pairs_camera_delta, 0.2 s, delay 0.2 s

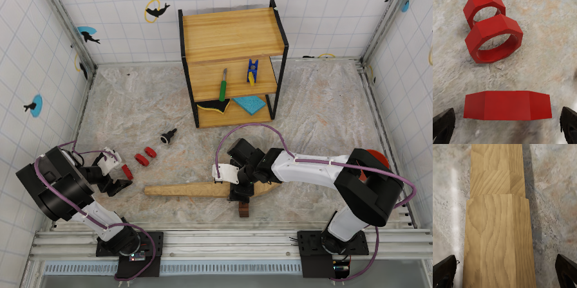R 45 137 959, -43 40 81, 4 -89 46, 85. L -317 98 1013, 60 1 80, 55 72 -42, 89. Camera 951, -4 -49 -87

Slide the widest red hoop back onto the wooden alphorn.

R: position x=-6 y=+9 z=+10 rotation rx=-1.2 ry=+1.3 rz=-2.0 grip=+1 | L: position x=+10 y=-5 z=+7 rotation rx=+0.9 ry=+1.0 rz=-1.1 grip=+1
